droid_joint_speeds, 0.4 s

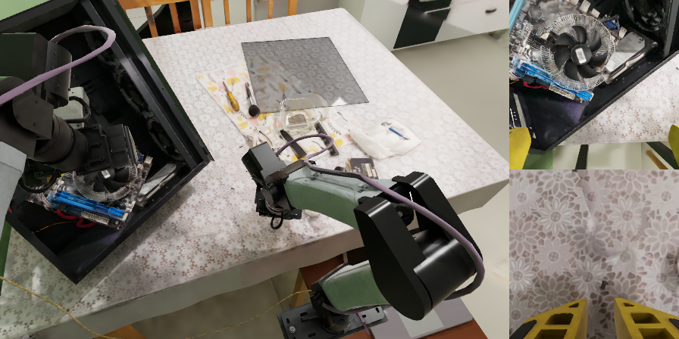R joints 15 74 35 -31 15 38, 258 -180 50, 39 -16 -91, -43 -90 -2, 17. L joints -16 77 98 -82 -7 -15, 276 145 315, 49 -2 -87, 0 -100 2, 94. Camera -124 -5 719, 59 -18 -78, -30 -95 -1

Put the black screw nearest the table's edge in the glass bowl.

[0.00, -0.01, -0.01, 0.00, 0.00, 0.00, 0.80, 0.00, 0.00, 0.00, 0.00, 0.00, 0.00, 0.00]
